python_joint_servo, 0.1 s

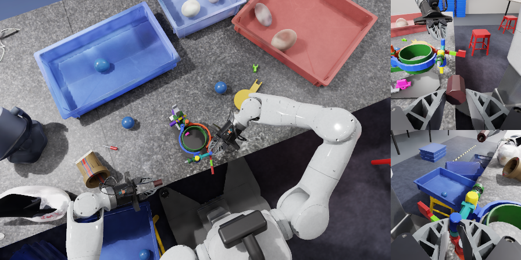R joints 31 -45 -60 -102 74 -28 54, 319 -64 195, -31 79 -53, 92 38 4, 13. L joints 43 4 -32 -108 -60 -6 -75, 288 205 246, -7 -87 -48, -100 8 0, 23. Camera 191 77 1257, 22 -10 -97, -41 -91 0
right.servo_j([0.543, -0.788, -1.047, -1.772, 1.287, -0.489, 0.937])
right.gripper.move(0.013)
left.servo_j([0.754, 0.063, -0.558, -1.877, -1.044, -0.107, -1.304])
left.gripper.move(0.023)

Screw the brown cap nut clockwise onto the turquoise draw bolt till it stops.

right.gripper.move(0.000)
left.servo_j([0.688, -0.088, -0.384, -1.757, -1.176, 0.071, -1.335])
left.gripper.move(0.000)
